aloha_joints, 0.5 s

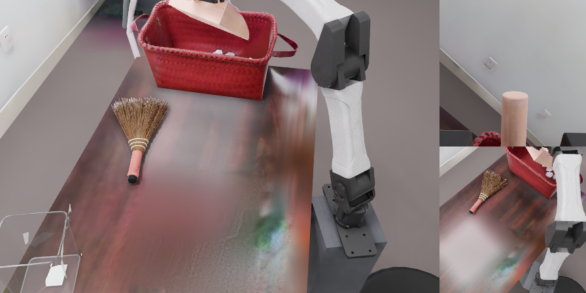R joints -66 116 125 -34 -50 -62, 321 -463 331, 94 -21 -27, 1 -77 64, 17. Camera 358 516 837, -8 -68 -73, -99 11 0
[-1.152, 2.027, 2.175, -0.588, -0.878, -1.080, 0.23]

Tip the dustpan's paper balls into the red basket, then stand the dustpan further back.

[-1.176, 2.064, 2.210, -0.600, -0.945, -1.004, 0.00]
